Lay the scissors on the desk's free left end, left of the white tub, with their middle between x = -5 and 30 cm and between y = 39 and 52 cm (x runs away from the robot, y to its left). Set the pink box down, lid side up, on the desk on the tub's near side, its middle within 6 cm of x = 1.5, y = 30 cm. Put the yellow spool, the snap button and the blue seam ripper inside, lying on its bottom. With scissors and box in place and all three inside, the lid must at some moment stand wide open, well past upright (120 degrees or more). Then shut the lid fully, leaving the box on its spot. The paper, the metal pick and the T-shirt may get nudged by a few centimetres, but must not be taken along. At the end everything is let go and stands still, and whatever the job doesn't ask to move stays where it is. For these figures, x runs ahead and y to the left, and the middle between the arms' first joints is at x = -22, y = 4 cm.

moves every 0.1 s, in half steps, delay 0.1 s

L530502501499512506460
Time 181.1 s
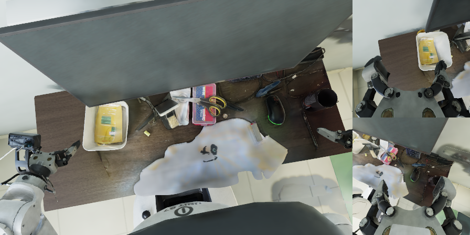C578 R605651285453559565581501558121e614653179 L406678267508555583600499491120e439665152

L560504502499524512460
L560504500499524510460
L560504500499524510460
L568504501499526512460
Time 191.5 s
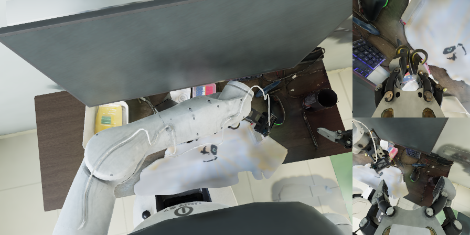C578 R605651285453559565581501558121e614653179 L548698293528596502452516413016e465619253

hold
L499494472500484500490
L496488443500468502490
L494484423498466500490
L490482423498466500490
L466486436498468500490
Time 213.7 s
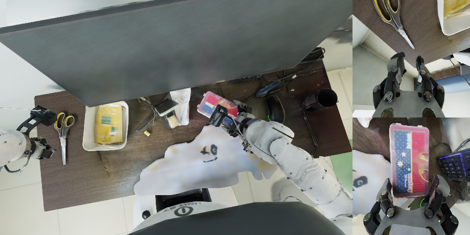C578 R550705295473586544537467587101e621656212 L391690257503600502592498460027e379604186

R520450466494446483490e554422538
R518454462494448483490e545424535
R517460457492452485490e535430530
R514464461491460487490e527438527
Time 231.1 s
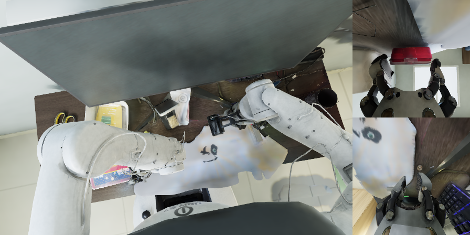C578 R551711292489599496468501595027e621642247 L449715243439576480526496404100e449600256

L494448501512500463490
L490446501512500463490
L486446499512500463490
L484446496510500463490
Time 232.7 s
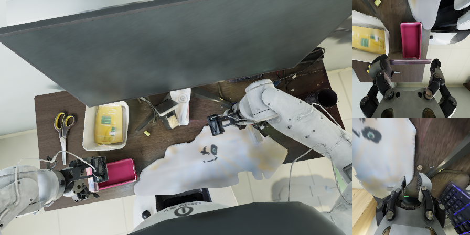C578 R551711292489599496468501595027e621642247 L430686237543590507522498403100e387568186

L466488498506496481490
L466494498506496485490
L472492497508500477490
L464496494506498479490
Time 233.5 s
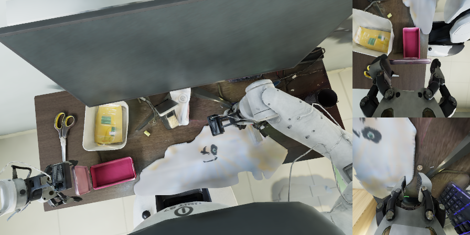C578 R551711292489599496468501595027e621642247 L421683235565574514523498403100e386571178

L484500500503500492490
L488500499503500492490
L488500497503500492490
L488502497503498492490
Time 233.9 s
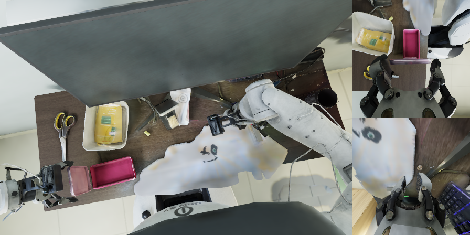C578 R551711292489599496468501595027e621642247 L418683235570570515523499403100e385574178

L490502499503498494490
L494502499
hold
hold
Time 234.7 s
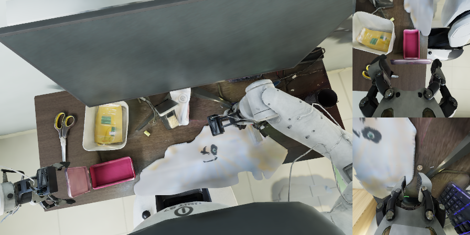C578 R551711292489599496468501595027e621642247 L416684234571568518525499403116e385572178

L502494498491498531500
L506490501490502539500
L508488503490504539500
L510490501470462515500
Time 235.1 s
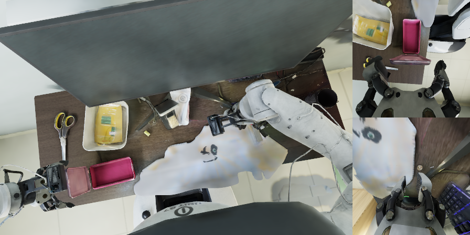C578 R551711292489599496468501595027e621642247 L416683233551585513527498404119e390564181

L508494501455420491500
L501502492445404484500
L499502494443400484500
L499502494441398484500
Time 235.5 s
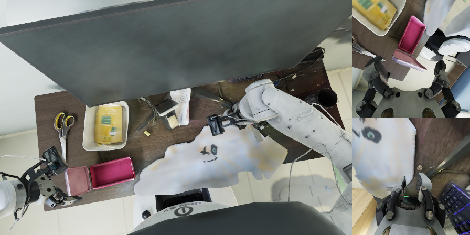C578 R551711292489599496468501595027e621642247 L418681233550585516574467441119e395557189

L497504494439394484500e542470583
L497504494459432492500e528482557
L497504494478470498500e515492530
L500502496494496499500
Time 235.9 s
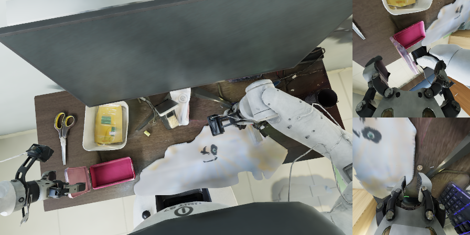C578 R551711292489599496468501595027e621642247 L418681232549586516587452491119e400553198

hold
hold
hold
L489498507496494498460
L476498514490488497460
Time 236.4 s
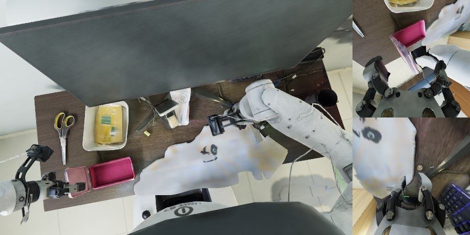C578 R551711292489599496468501595027e621642247 L418681233549586516587451493108e400553199

L463500504490484497460
L459502492490482495470
L450504481491480491482
L444506478491482489492
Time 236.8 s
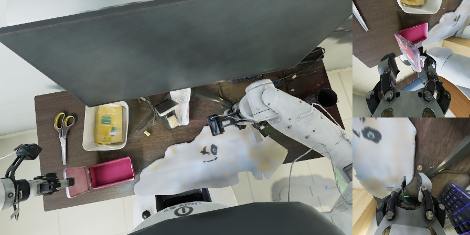C578 R551711292489599496468501595027e621642247 L411680232551584516585447507061e398555200

L440512478491480489500
L438516477489480489500e461540472
L448524480495488485500e448556456
L457530491504494482500
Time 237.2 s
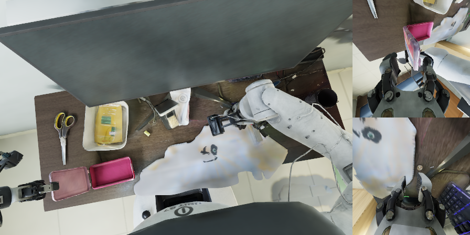C578 R551711292489599496468501595027e621642247 L400683228557580517578440519060e391564197

L456542493506498485500
L453554491503498488500e451594449
L467540492503498492500e464574442
L472542499505498492500
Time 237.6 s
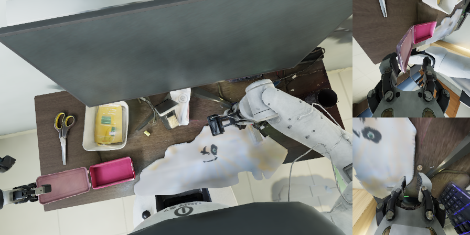C578 R551711292489599496468501595027e621642247 L392692225565574519571433519060e383579189

L468552503505500492500
L476542497503498494500
L480544498503496494500e501632396
L480548500503500494500e526698366
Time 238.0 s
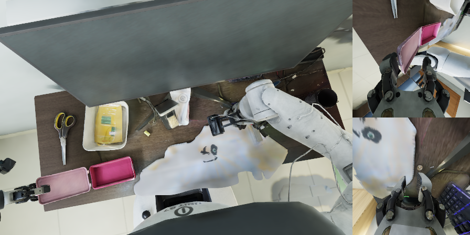C578 R551711292489599496468501595027e621642247 L387701222567572516570431517060e380598178

L492536519509492491500e527656414
L492520537513490493500
L486524515
L496532504502500498500
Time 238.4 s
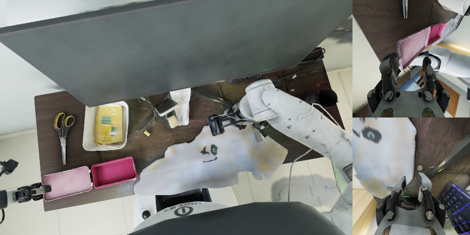C578 R551711292489599496468501595027e621642247 L385709223570568520566427517060e383620166

L495522508
L495516506e498508518
L496514504e496500518
L494512499
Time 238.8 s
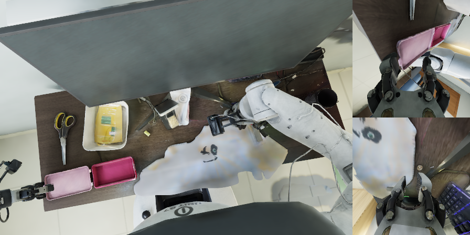C578 R551711292489599496468501595027e621642247 L384713223570568521566427517060e385625167

L496512502
L498512502
L498510502
L498508502e497498514
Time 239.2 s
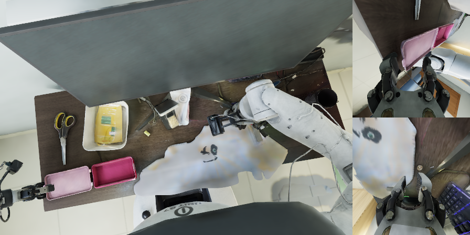C578 R551711292489599496468501595027e621642247 L384715223570568521566427517060e385626169

L498506502e494494515
L498502502
hold
L500498504
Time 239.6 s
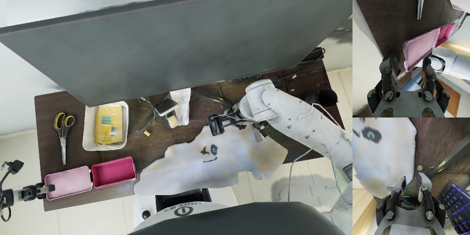C578 R551711292489599496468501595027e620642248 L384717223570568521566427517060e384626170

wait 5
R497518508500500496500e487510509
R491554525502502484500e459526528
R484578537503500476500e433536545
R483564530502498480500e439528540
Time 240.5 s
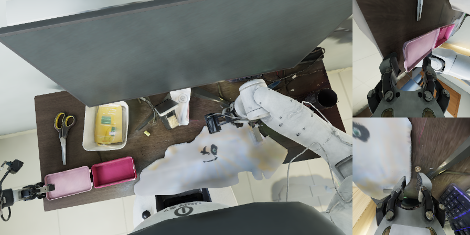C578 R550720296499600497469503595027e615645250 L383716224570568521566427517060e384626170

R490530515501498490500e470512521
R498512502
hold
hold
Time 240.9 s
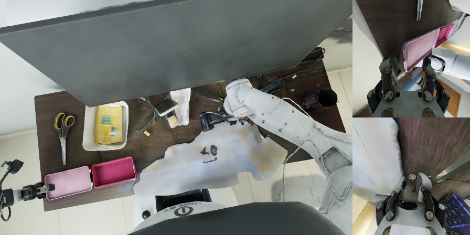C578 R549724298503600497469504595027e610647254 L383716224570568521566427516060e384626170

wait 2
R500502500
R500504500
hold
Re503488508
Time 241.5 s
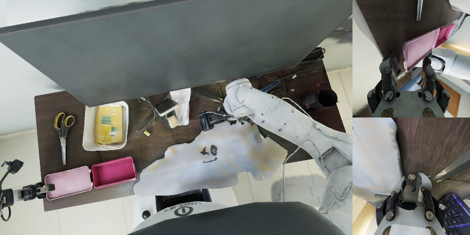C578 R549724299503600498468503595027e610647254 L383716224570568521566427516060e384626170

Re503488508
R504502498
R504502498
R504502498
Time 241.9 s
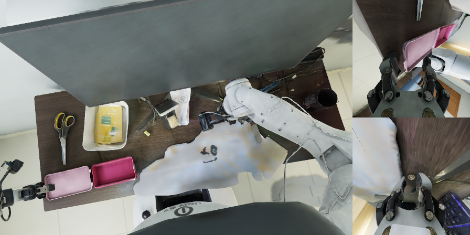C578 R549724299503600498468503595027e610646255 L383716224570568521566427516060e384626170

R502502498
R502502498
R502502498
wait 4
R502502498500500498482
R502502498500500498482
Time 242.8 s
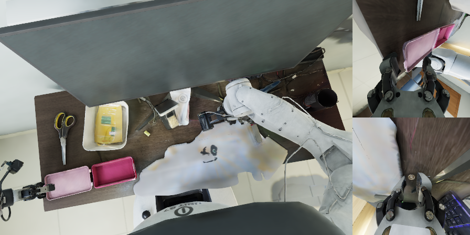C578 R549724299503600498468503595024e610646255 L383716224570568521566427516060e384626170

R500502498500500500488
R500502498500500500493
R500502498500500500493
R500502498500500500493
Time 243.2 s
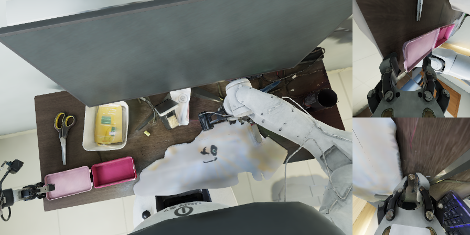C578 R549724299503600498468503595016e612643255 L383716224570568521566427516060e384626170

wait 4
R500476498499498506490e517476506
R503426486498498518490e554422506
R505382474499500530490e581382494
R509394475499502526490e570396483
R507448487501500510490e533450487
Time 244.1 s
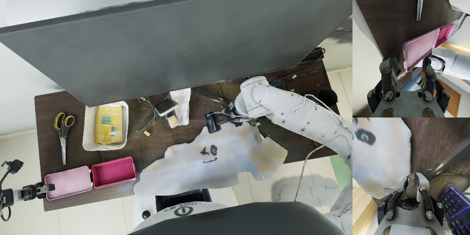C578 R550708293487599494469502595004e620632255 L383716224570568521566427516060e384626170

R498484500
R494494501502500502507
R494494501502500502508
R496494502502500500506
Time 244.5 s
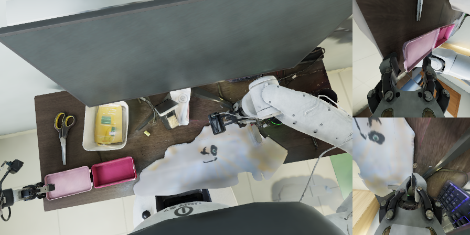C578 R551707292486599494469501595004e623627253 L383716224570568521566427516060e384626170

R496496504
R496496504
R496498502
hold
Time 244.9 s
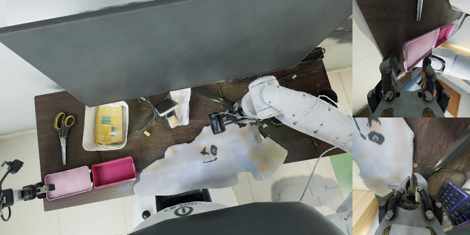C578 R550706292486599495469501595006e623627254 L383716224570568521566427516060e384626170

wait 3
R498510504500500496518
R495522510503502492518
R495528512503502490512
R495528510501502490500
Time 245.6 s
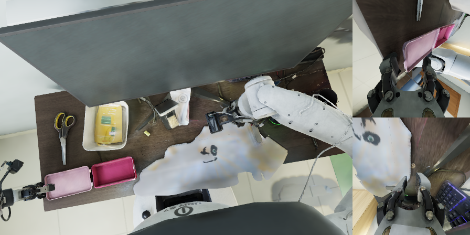C578 R549708294489599496469500595022e621629256 L383716224570568521566427516060e384626170

R495526508501502490500
R497524508501502490500e480498522
R500518504501500492500e486492519
R501514506
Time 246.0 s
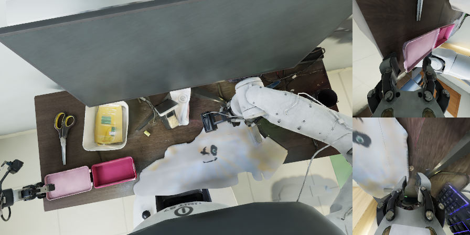C578 R548713295497600497470501595023e617630259 L383716224570568521566427516060e384626170

R499514506502502496500
R500518504
R500518500
R502518500498500498500
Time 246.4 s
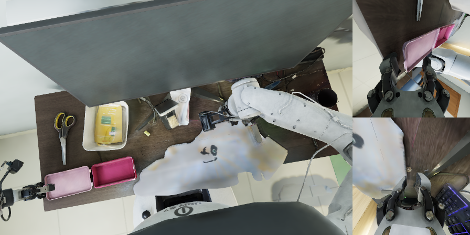C578 R548715297498600499471500596023e615630261 L383716224570568521566427516060e384626170

R502516500e491494511
R500514498500500496500e493490511
R502508504
R500508504
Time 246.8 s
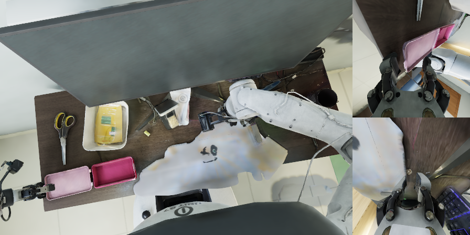C578 R547718297500600499471501596023e614630262 L383716224570568521566427516060e384626170

R502510504
R502510500
R502510498500500498500
R502512498
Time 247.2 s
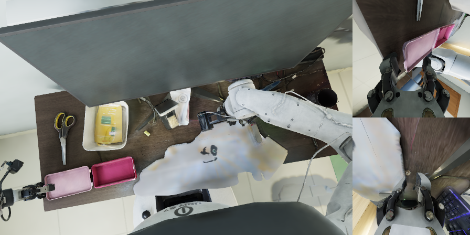C578 R547719297500600500471500596023e613630263 L383716224570568521566427516060e384626170

R502512500500502496500
R502512500e491496509
R500512498e493494509
R502508502
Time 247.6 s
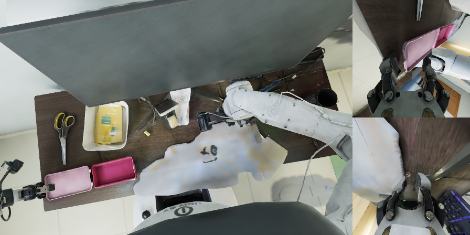C578 R547721297502600500472501596023e612631264 L383716224570568521566427516060e384626170

R502508504
R502504502
hold
hold
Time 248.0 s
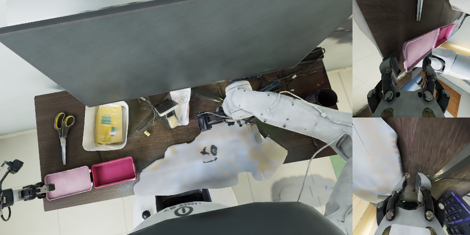C578 R547722298502600500472500596023e611630264 L383716224570568521566427516060e384626170

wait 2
R500506498
R500508498
R500510498
R502510500
R502508498
R502508498
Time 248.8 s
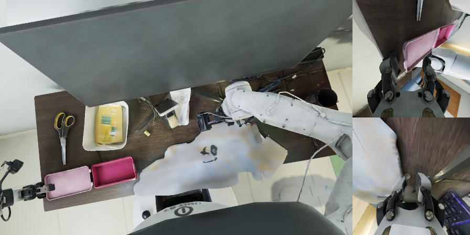C578 R547723298501600500472500596024e611631264 L383716224570568521566427516060e384626170

R502508496
R502508496
R504508496
R504508496
R504508496
R504508496
R504508496
R504508496
R504508496
R504508496
R504508496
R504508496
R502506500
R500504504
R499504510
R499504512
R501504514
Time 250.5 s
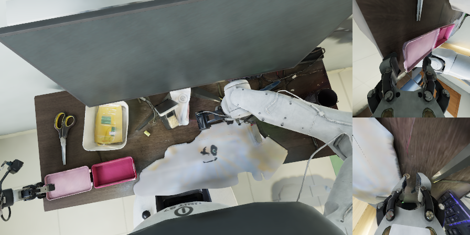C578 R546723299501600500471500596024e610631265 L383716224570568521566427516060e384626170

R501504514
R501504512
R501496506
R504490502
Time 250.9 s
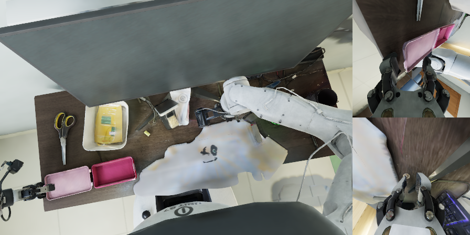C578 R546723302502600500472501596024e609631266 L383716224570568521566427516060e384626170

R502492498498500498500
R502494496
R501498494
R501500492
